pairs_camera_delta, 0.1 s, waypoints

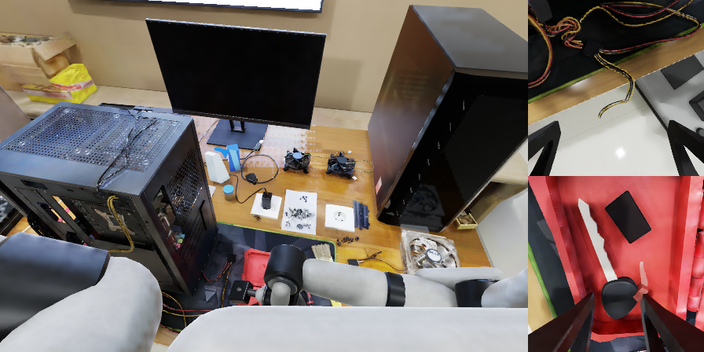R 36 323 596, 0 70 71, 26 -69 68, 38. L -341 322 504, 29 31 91, 82 41 -40, 88. Base. Camera 678, 0 -70 -72

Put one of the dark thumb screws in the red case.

R: position x=+0 y=-2 z=-4 rotation rx=-0.2 ry=+0.0 rz=+0.3 grip=-1 | L: position x=+0 y=+0 z=+0 rotation rx=-0.2 ry=-0.2 rz=+0.3 grip=+2 | base forward=+0 left=+0 turn_left=+0.0
